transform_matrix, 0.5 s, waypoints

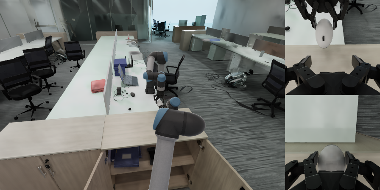R -38 -191 493, 1 0 -100, -100 -8 -1, 56. L -74 -46 532, 6 -70 -71, -100 -9 0, 85. Camera 195 1022 1342, -4 -85 -53, -100 4 0
right matrix: 0.080 -0.997 0.006 -0.038 -0.997 -0.080 0.003 -0.191 -0.002 -0.006 -1.000 0.493; gripper: 0.056
left matrix: 0.063 -0.996 0.061 -0.074 -0.705 -0.088 -0.704 -0.046 0.707 0.001 -0.707 0.532; gripper: 0.085

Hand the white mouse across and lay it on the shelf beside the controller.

right matrix: 0.082 -0.997 0.006 -0.070 -0.997 -0.082 0.000 -0.133 0.001 -0.006 -1.000 0.482; gripper: 0.016
left matrix: 0.063 -0.996 0.061 -0.073 -0.704 -0.088 -0.704 -0.047 0.707 0.001 -0.707 0.533
